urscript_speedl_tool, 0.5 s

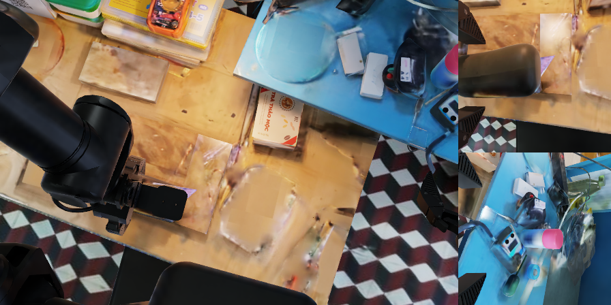R 394 874 129, -1 56 83, 100 -3 4, 108. L -185 969 92, -4 99 10, -27 9 -96, 84. Camera 1169, 0 98 18, 100 0 0

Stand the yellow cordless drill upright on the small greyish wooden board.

speedl(in_tool([0.000, 0.000, 0.000, 0.00, 0.00, 0.00]), a=5) # right
rq_move(0) # right
speedl(in_tool([0.002, 0.000, 0.002, 0.01, -0.01, 0.00]), a=5) # left
rq_move(151) # left
